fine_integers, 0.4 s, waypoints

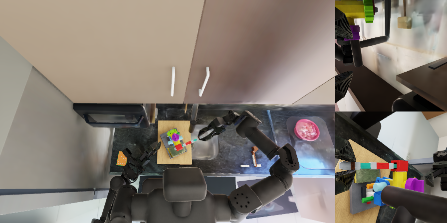R 366 -159 223, -33 68 -65, 92 40 -4, 16. L 318 96 299, 67 -68 30, -18 24 95, 60. Camera 77 58 1347, 39 -1 -92, 0 -100 1
36610,-15942,22324,-13061,-19507,-5481,1573,31811,9597,29949,11853,5088,6354,5983

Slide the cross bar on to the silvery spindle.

36101,-15033,22297,-12978,-19509,-5481,0,31816,9590,29966,11845,5085,6354,5998
